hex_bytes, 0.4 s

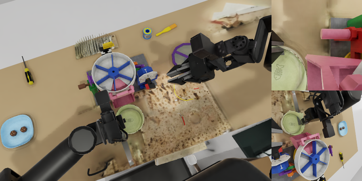R 121 541 255, -72 69 -4, -8 -2 100, 17. L -83 786 155, -1 97 24, 94 -7 33, 6. Camera 822, 0 93 36, 100 0 0

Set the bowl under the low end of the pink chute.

800800800800800800D547F38038397F87F1801FFF
